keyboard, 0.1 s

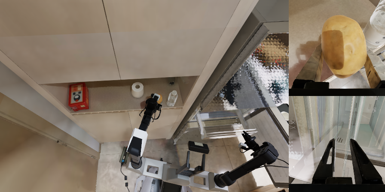R 830 1182 341, -24 23 94, -7 -97 22, 24. L 103 957 523, 40 48 78, 89 0 -45, 60. Camera 1311, 0 86 51, 100 0 0

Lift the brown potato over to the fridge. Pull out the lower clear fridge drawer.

R> s4 x24 L> x41
